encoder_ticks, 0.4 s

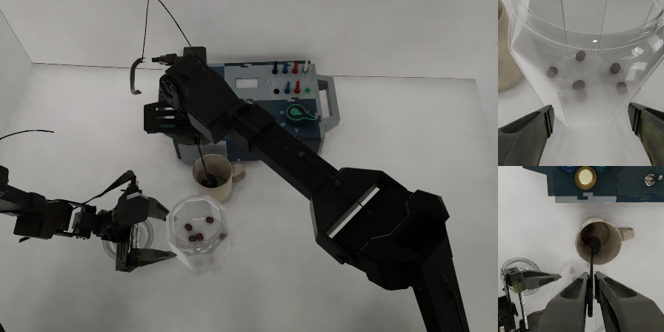R joints 46 36 -32 -5 80 41, 390 88 215, 12 3 -99, 9 -100 -2, 2. L joints 5 26 50 -80 56 161, 270 148 56, 6 -80 -59, -100 -9 3, 66. Camera -4 -13 869, 47 1 -88, 3 -100 0
2567,2453,1688,1992,2957,2517,2,2100,2340,2616,1139,2679,3882,66

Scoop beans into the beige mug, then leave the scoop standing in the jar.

2615,2518,1478,1908,3129,2544,0,2100,2340,2616,1139,2679,3882,66
